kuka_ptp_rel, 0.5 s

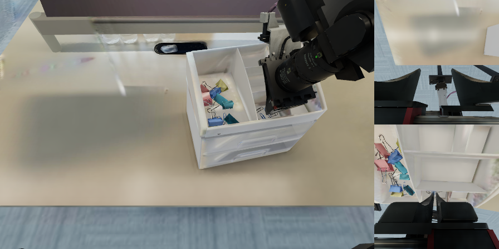R joints 22 91 86 -62 3 9, 316 -187 187, 39 10 -91, 21 -98 -1, 6. L joints 11 85 111 -88 6 10, 269 352 312, 47 -1 -88, -1 -100 1, 87. Camera 53 -4 550, 52 -1 -85, -1 -100 0

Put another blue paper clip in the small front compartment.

R: PTP_REL {A1 0.02, A2 0.02, A3 -0.15, A4 0.14, A5 -0.02, A6 0.04}
R: GRIP(20.8)
